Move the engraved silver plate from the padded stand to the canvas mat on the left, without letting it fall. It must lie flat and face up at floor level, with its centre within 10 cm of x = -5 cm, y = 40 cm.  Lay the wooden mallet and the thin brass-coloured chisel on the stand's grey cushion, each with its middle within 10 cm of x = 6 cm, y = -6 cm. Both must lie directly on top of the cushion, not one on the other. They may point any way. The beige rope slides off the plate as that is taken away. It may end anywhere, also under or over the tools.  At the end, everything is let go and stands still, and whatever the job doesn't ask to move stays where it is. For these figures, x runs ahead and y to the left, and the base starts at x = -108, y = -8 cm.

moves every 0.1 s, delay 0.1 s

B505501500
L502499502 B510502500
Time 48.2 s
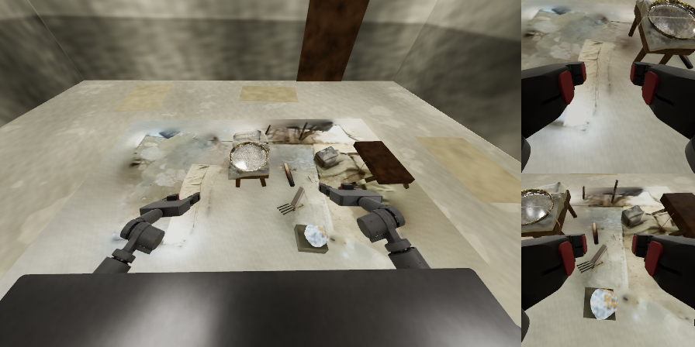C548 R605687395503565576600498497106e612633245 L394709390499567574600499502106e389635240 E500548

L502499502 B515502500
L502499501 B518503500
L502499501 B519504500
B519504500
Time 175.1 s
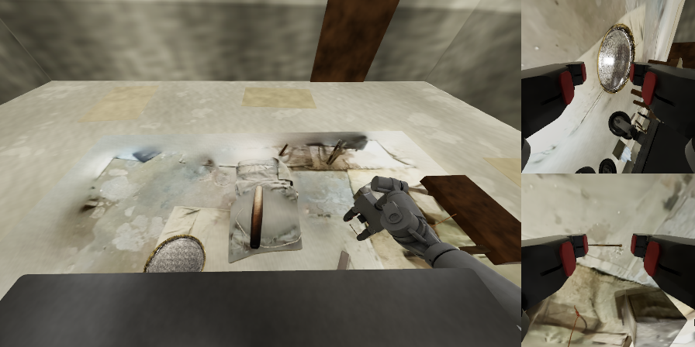C548 R648742360504600508464494593106e614613292 L363723266541565564536424554106e347613242 E500548

R499500504501500501500
R499499505
R499500504501500500500
R499500504e499503497
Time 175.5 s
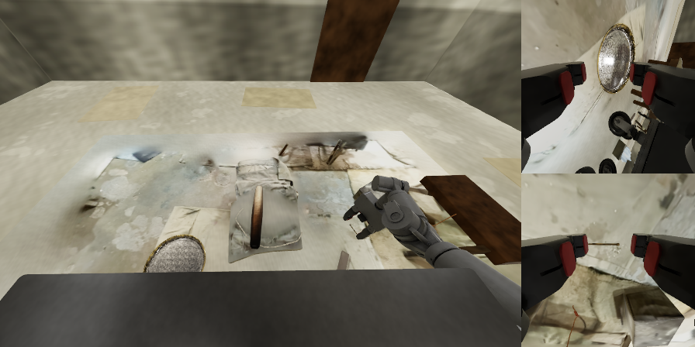C548 R648742362503599510465492593106e614613293 L363723266541565564536424554106e347613242 E500548

R499502502
R501504501
R500504500
hold
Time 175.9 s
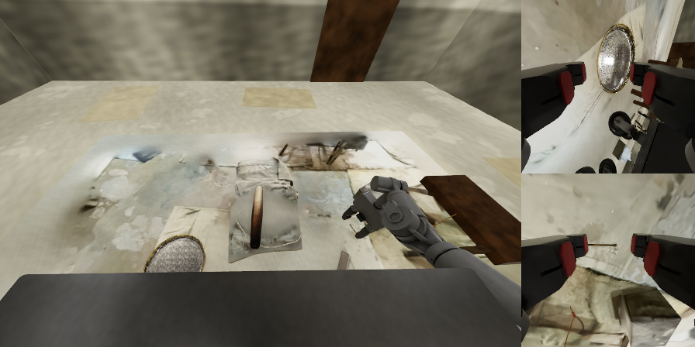C548 R647743362503599510464492593106e615613293 L363723266541565564536424554106e347613242 E500548

hold
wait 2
R500502500
R501503500
R500504500
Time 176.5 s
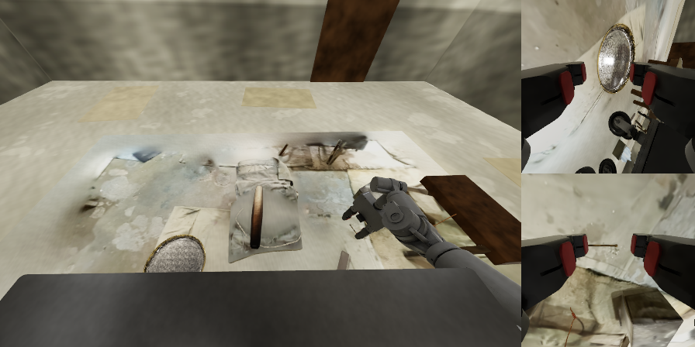C548 R647744362503599510464492593106e615612293 L363723266541565564536424554106e347613242 E500548

R500503500
R500502500
R501502500
R500503500
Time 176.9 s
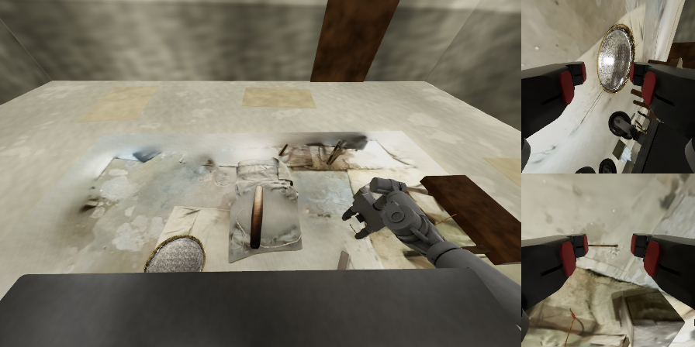C548 R647744362503599510464492593106e616612293 L363723266541565564536424554106e347613242 E500548

hold
hold
hold
hold
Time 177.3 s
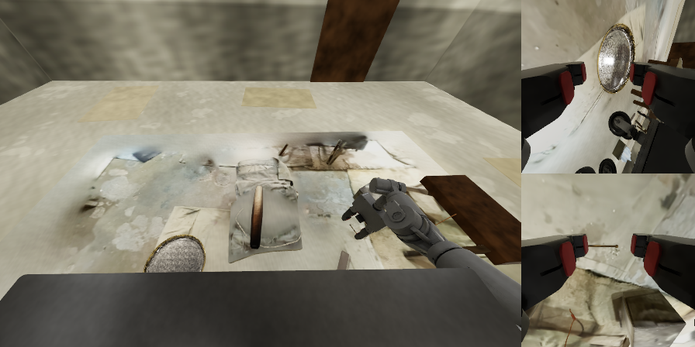C548 R647745362503599510464492593106e616612293 L363723266541565564536424554106e347613242 E500548

hold
R500501500
R500502500
R500502500
R500502500
R500502500
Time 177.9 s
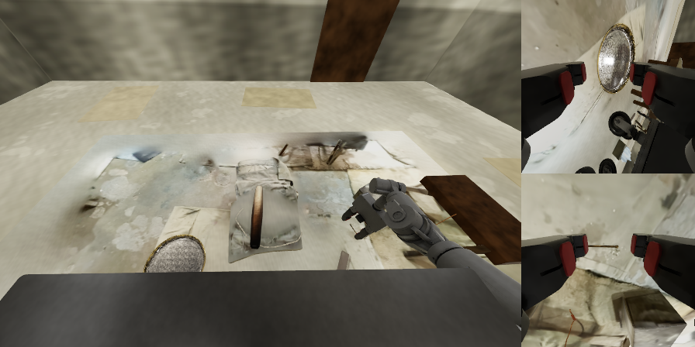C548 R647745362503599510465492593106e616612293 L363723266541565564536424554106e347613242 E500548

R500502500
hold
hold
hold
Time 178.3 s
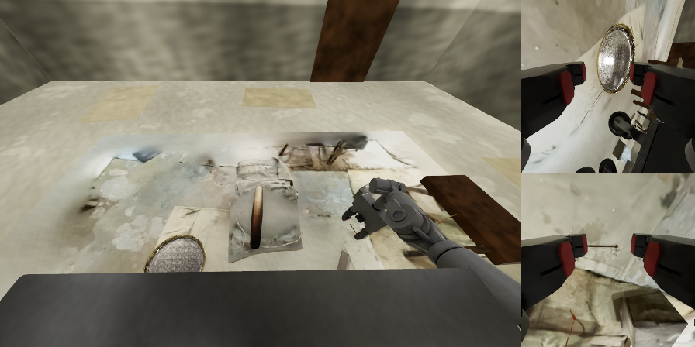C548 R647745362503599510465492593106e616612293 L363723266541565564536424554106e347613242 E500548

hold
R500498501
R500495501
R504497496499501499500
R509500492497503499500
R506501494497502499500
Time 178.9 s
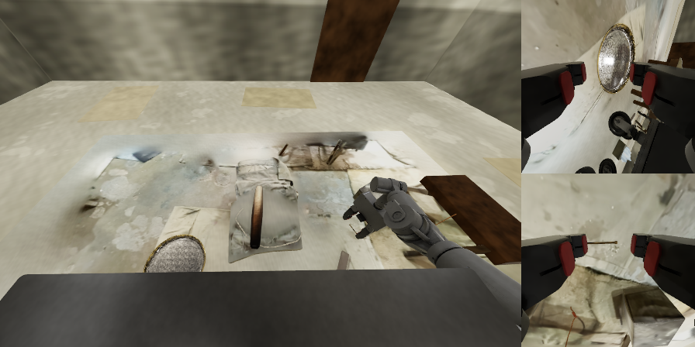C548 R649745360504600508466494594106e617611294 L363723265541565564536424554106e347613242 E500548

R505501494497501499500
R504503489497501499500
R504501492
R502503494498500499500
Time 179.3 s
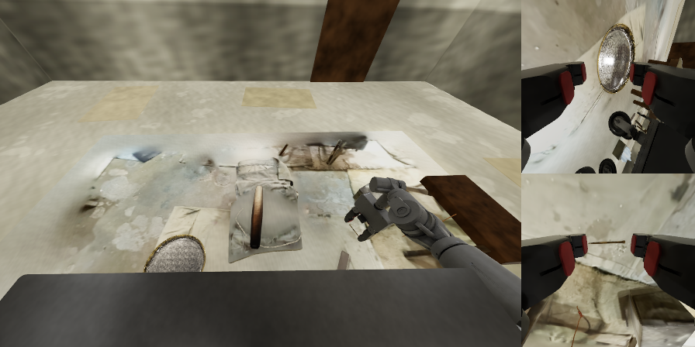C548 R651744358506600505468497595106e619609295 L363723265541565564536424554106e347613242 E500548

R501506494e506496502
R502505493
R503503493500500501500
R503502489e502505495
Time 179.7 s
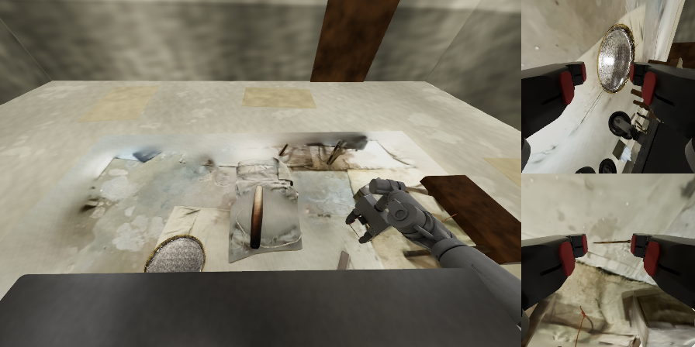C548 R653746356507600504468499595106e620609294 L363723266541565564536424554106e347613242 E500548

R503501490499500501500
R501501491
R502501493500500501500e499509496
R502501492500500502500e500509495
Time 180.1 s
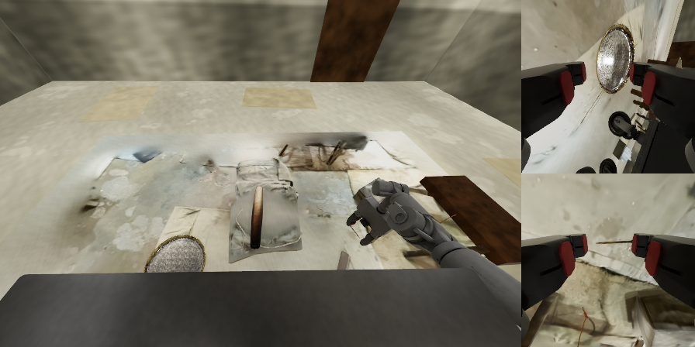C548 R653747353505600504468498595106e620612292 L363723266542564564537424553106e347613242 E500548

R502501492
R500502493
R501502494499500501500
R501502494e505500500
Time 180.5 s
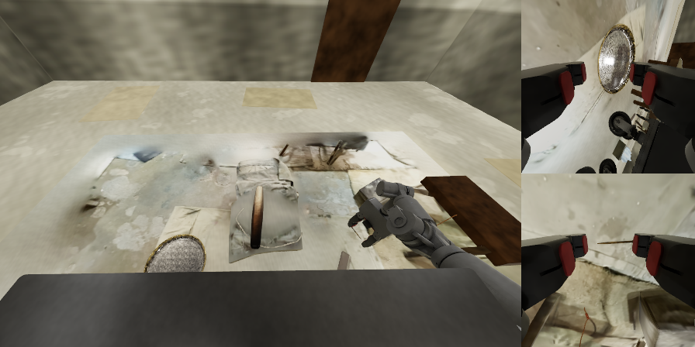C548 R654746351504600503468498595106e620613290 L363723266541565564537424554106e347613242 E500548

R501501494499499501500
R501501493
R501502494499500501500
R499502495
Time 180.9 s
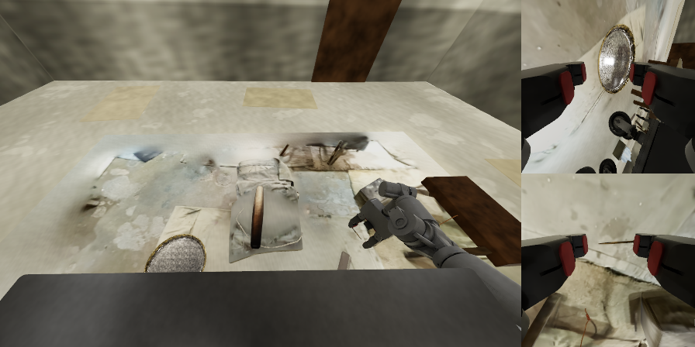C548 R655746349503600503468498595106e621614290 L363723266541565564537424554106e347613242 E500548

R500501496
R501502494
R501501494
R501501494500500501500
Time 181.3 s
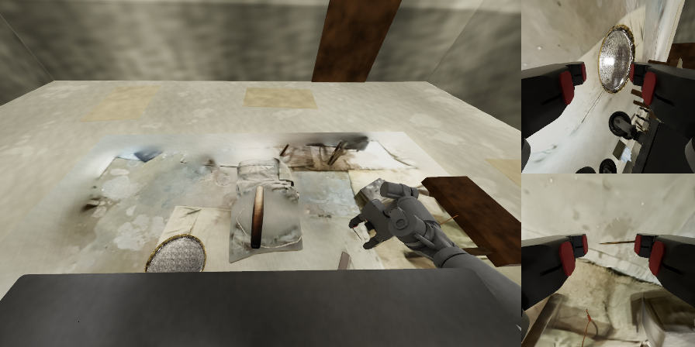C548 R656746348502600503468498595106e621614289 L363723266541565564537424554106e347613242 E500548

R501502493
R500502495
R500502495499499501500
R501501494
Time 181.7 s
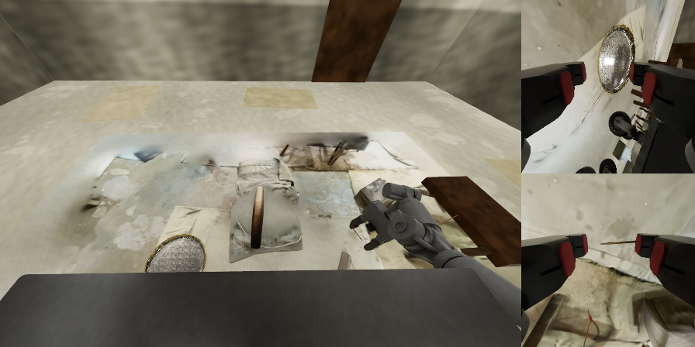C548 R656746347501600503468497595106e621615287 L363723266541565564537424554106e347613242 E500548

R500501494
R499502496
R500502498
R500501498
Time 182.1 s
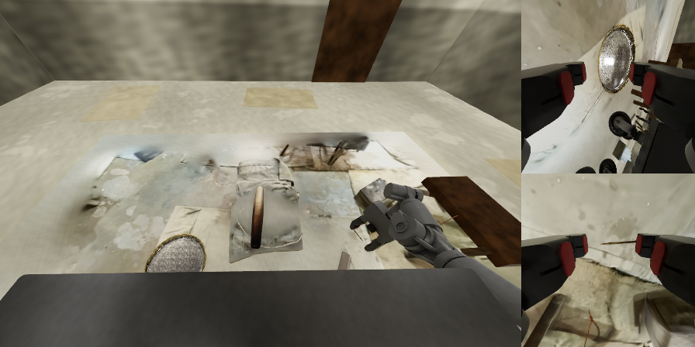C548 R657746346501600503468498595106e621616287 L363723266541565564537424554106e347613242 E500548

R499501498
R499502497
R500502497
R500501498
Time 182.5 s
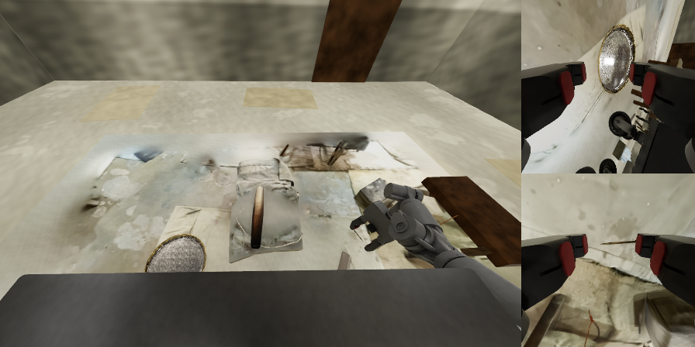C548 R657746346501600503468497595106e622616287 L363723266541565564537424554106e347613242 E500548

R499501498
R499502498
R500501498
R500501498
R499502498
R499501498
R499501501
R498501503e506493506
R498501504
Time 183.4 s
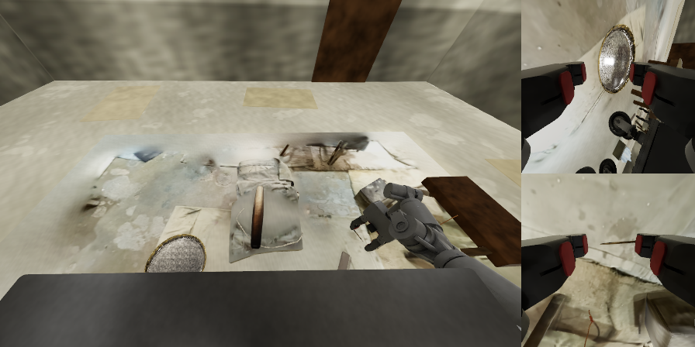C548 R656746346501600502467498594106e622615288 L363723266541565564537424554106e347613242 E500548

hold
R499501502499500501500
R498500503
R498499504
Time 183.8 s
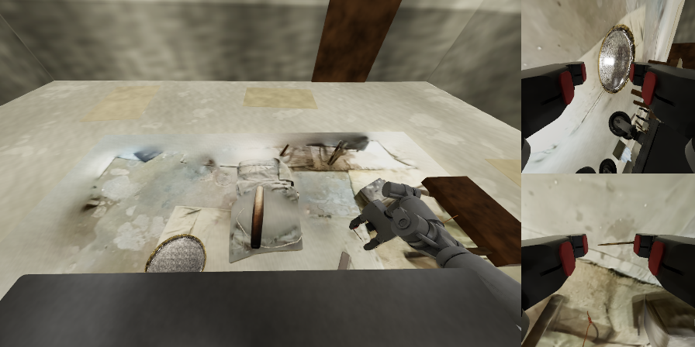C548 R655746347500600501468499595106e624612290 L363723266541565564537424554106e347613242 E500548

R499501503499501500500
R499501504e510484512
R500499504
R499501503
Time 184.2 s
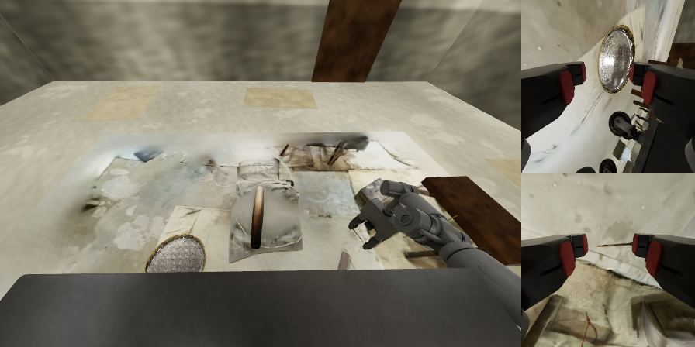C548 R654746348500600500468500595106e626608293 L363723266541565564537424554106e347613242 E500548

R499501503e506488510
R499500504
R498501503
R499502503
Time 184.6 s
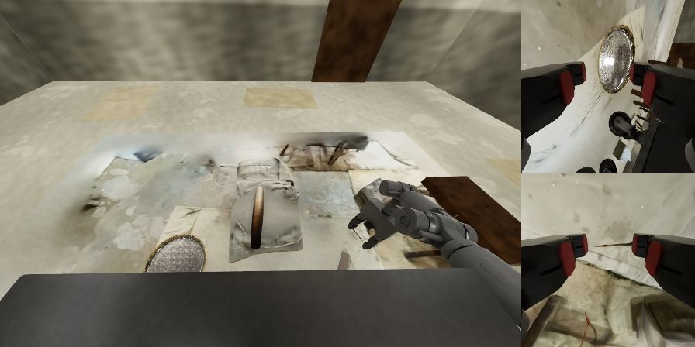C548 R654747349500600499468500595106e628604295 L363723266541565564537424554106e347613242 E500548

R500502503e511489507
R501502501e510494503
Re509500500
Re508502499
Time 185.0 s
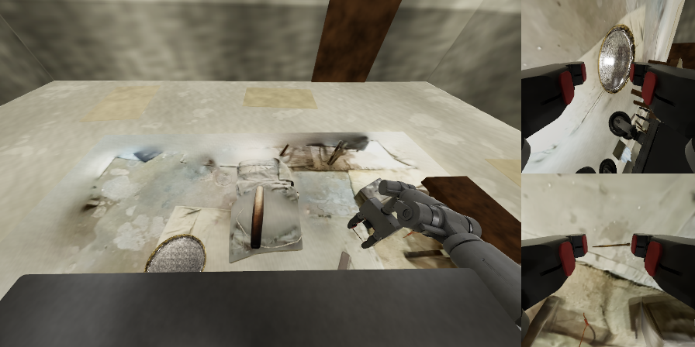C548 R653747350500600500467500595105e628601297 L363723266541565564537424554106e347613242 E500548

Re507502499
Re507501499
Re506501499
Re506502499
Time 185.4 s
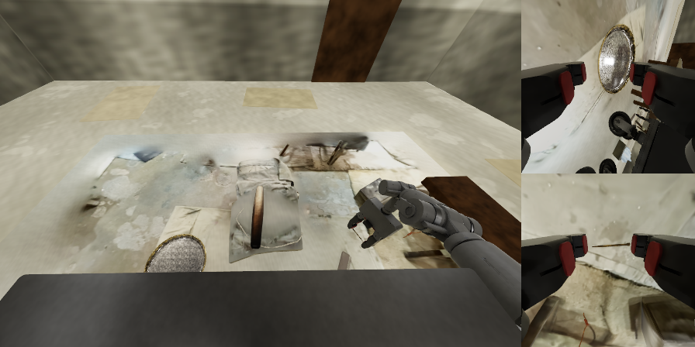C548 R654747350500600500468500595106e629601297 L363723266541565564537424554106e347613242 E500548

Re506502499
Re506501499
Re505501499
Re505501499
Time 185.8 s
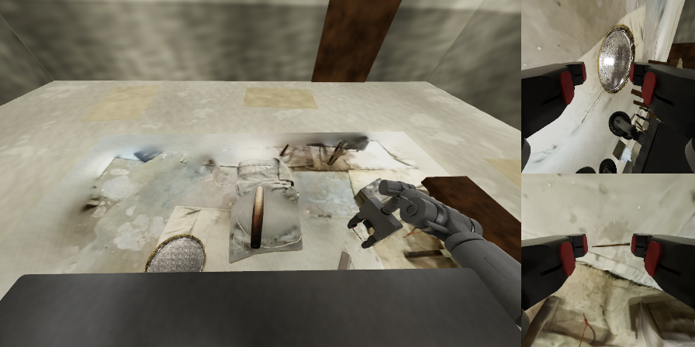C548 R654747350500600500468500595106e629601297 L363723266541565564537424554106e347613242 E500548

hold
hold
R502501499500497500500
R504501499500494500500
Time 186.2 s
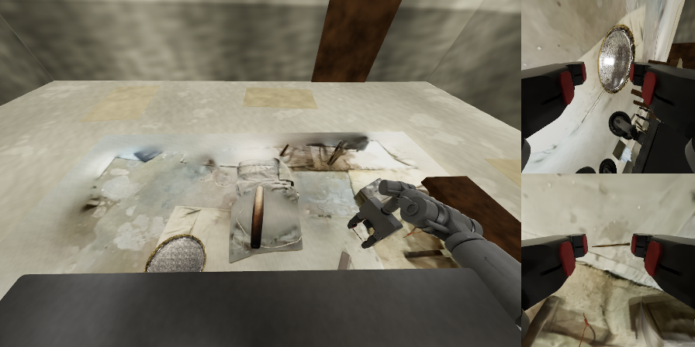C548 R654747350500600500467500594106e629601297 L363723266541565564537424554106e347613242 E500548

R503501498500494500500
R502501498500497500500
R502502497e495513492
R501502496500500500493e493518489
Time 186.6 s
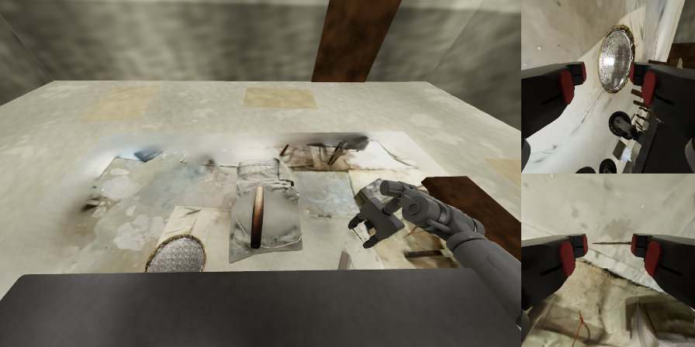C548 R655747350499600501461499592106e629602296 L363723266541565564537424554106e347613242 E500548

R503502492499500499492
R502501494
R500501496
R500501495
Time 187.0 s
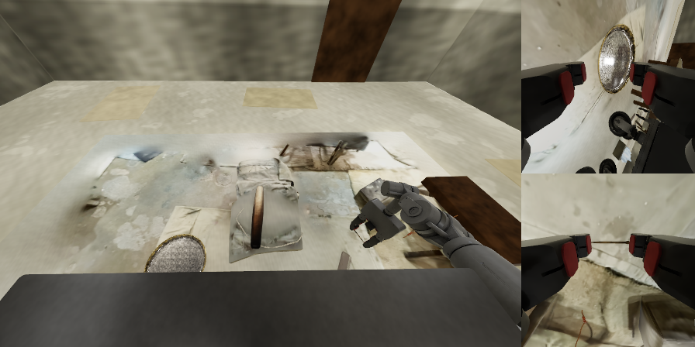C548 R657747349501600500463500593096e627607294 L363723266541565564537424554106e347613242 E500548

R500502497500499501495
R500501497500499501494e504500496
R500501496
R500500500500500500500
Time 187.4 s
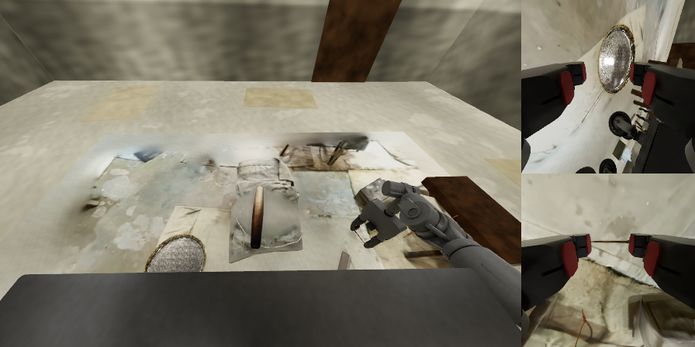C548 R657747349500600501462499593093e627608293 L363723265541565564537424554106e347613242 E500548

R500500500
R501502497
R499502497
hold
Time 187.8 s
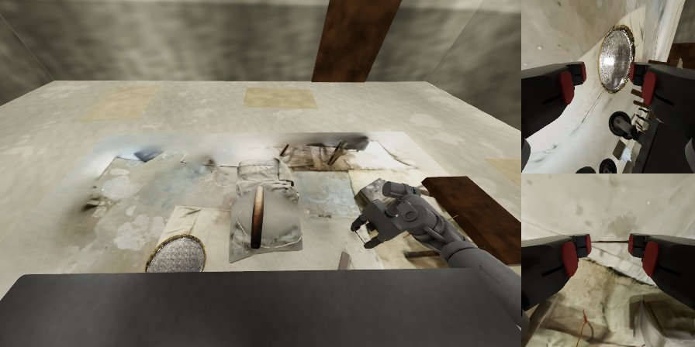C548 R657747348500600501463499593092e626609292 L363723266541565564537424554106e347613242 E500548

Re503497502
Re503497502
hold
hold
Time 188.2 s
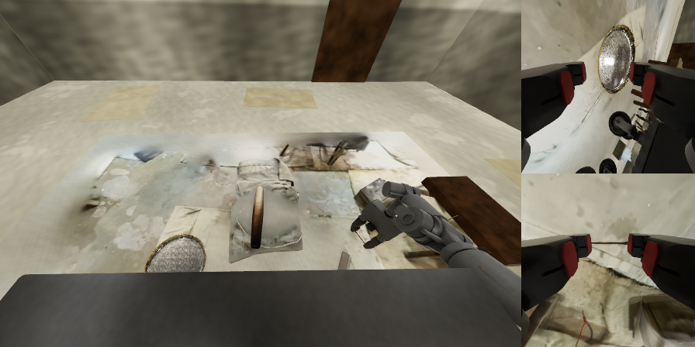C548 R657747347500600501462499593092e627609292 L363723266541565564537424554106e347613242 E500548

hold
hold
hold
hold
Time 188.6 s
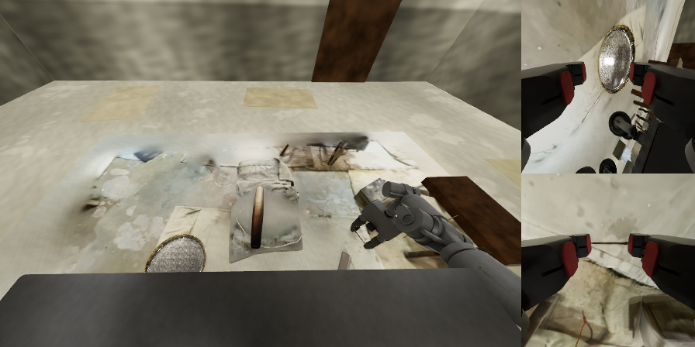C548 R657747347500600501462500592089e627609292 L363723266541565564537424554106e347613242 E500548

hold
hold
hold
hold
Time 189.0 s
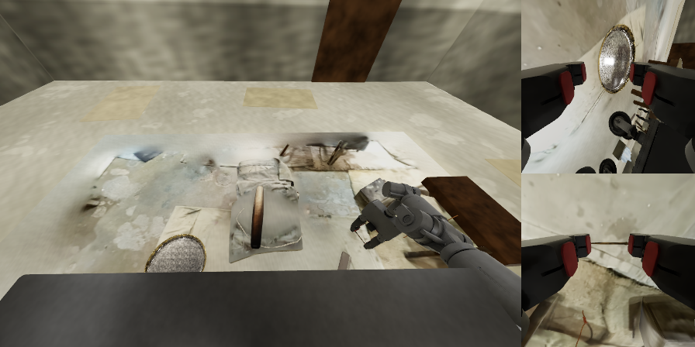C548 R657747347500600501462500592092e627609292 L363723266541565564537424554106e347613242 E500548

hold
hold
hold
hold
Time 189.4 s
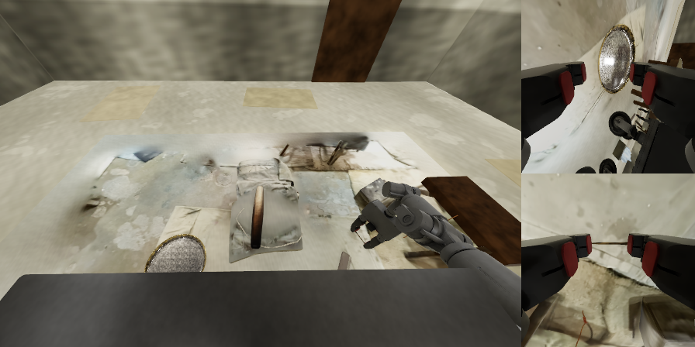C548 R656747347500600501462500592088e627609292 L363723266541565564537424554106e347613242 E500548

hold
hold
hold
hold
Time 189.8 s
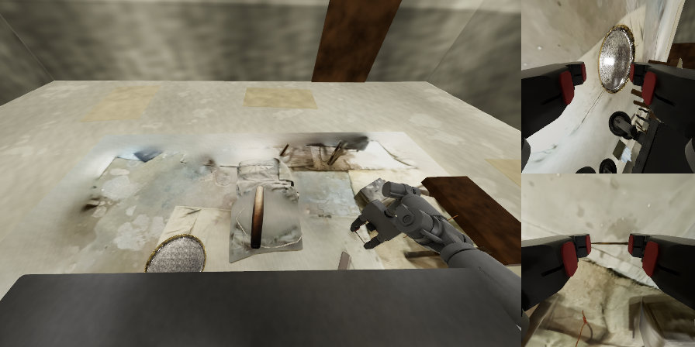C548 R656747347500600501462500592090e627609292 L363723266541565564537424554106e347613242 E500548

hold
hold
hold
hold
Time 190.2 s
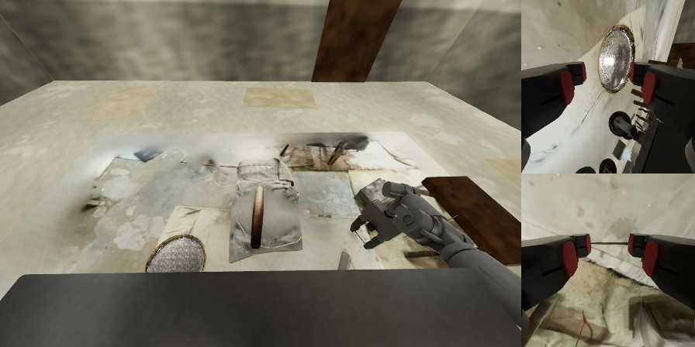C548 R657747347500600501462500592092e627609292 L363723266541565564537424554106e347613242 E500548

hold
hold
hold
hold
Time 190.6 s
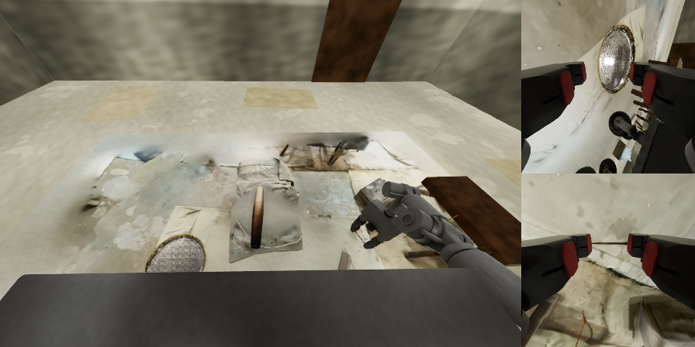C548 R657747347500600501462500592088e627609292 L363723266541565564537424554106e347613242 E500548

hold
hold
hold
hold
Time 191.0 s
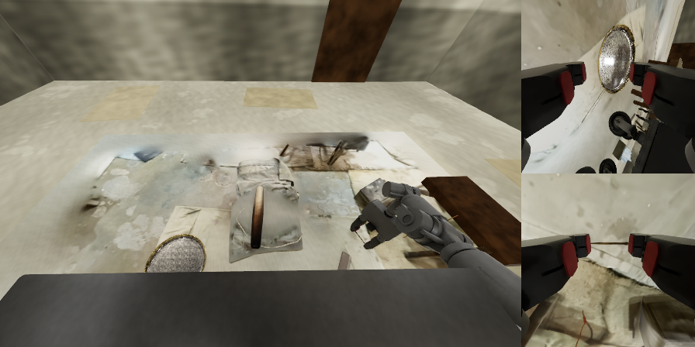C548 R657747347500600501462500592091e627609292 L363723266541565564537424554106e347613242 E500548

hold
hold
hold
hold
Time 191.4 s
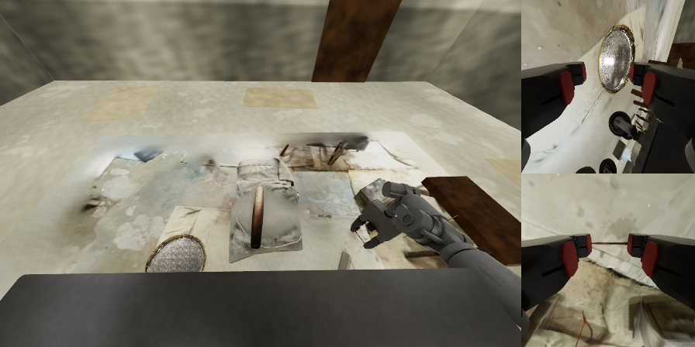C548 R657747347500600501462500592091e627609292 L363723266541565564537424554106e347613242 E500548

hold
hold
hold
hold
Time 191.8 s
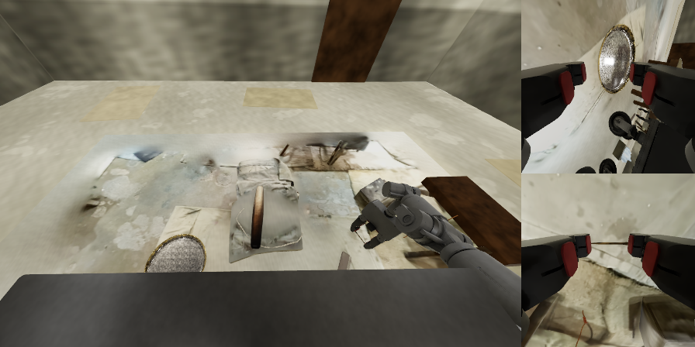C548 R657747347500600501462500592089e627609292 L363723266541565564537424554106e347613242 E500548

hold
hold
hold
hold
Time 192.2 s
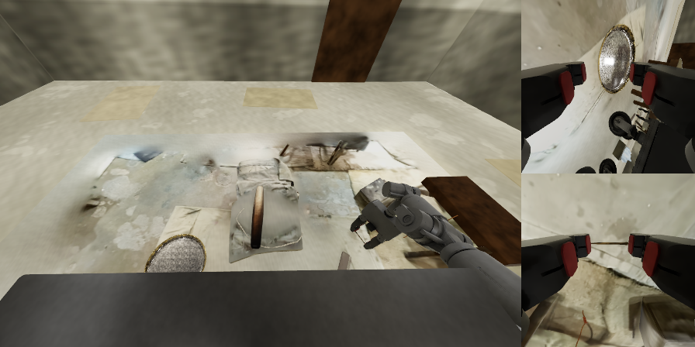C548 R657747347500600501462500592092e627609292 L363723266541565564537424554106e347613242 E500548

hold
hold
hold
hold
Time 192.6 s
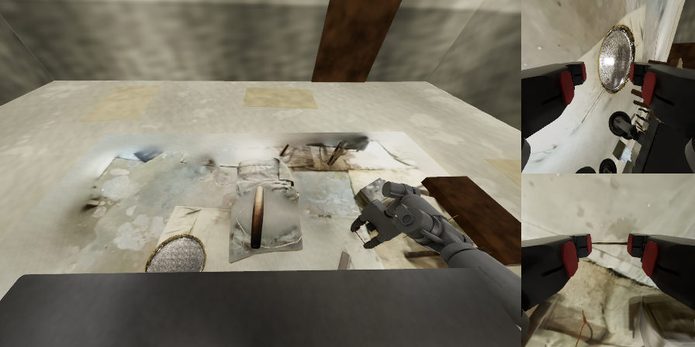C548 R657747347500600501462500592090e627609292 L363723266541565564537424554106e347613242 E500548

hold
hold
hold
hold
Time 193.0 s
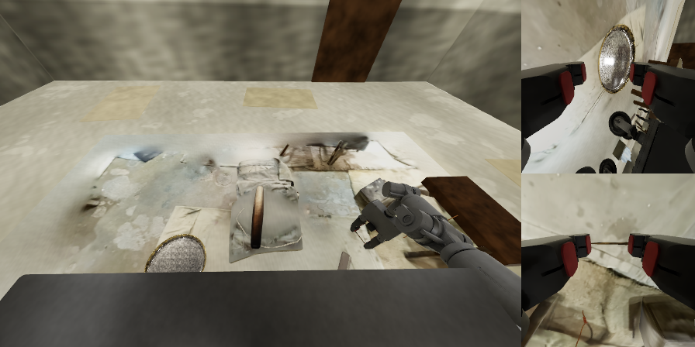C548 R657747347500600501462500592090e627609292 L363723266541565564537424554106e347613242 E500548

hold
hold
R500500500500500500506
hold
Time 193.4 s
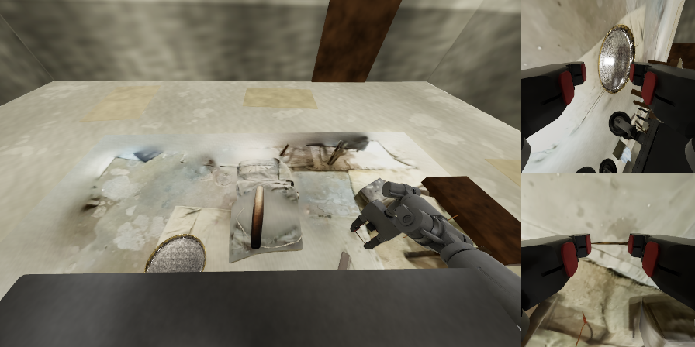C548 R657747347500600501462500592092e627609292 L363723266541565564537424554106e347613242 E500548

hold
hold
hold
hold
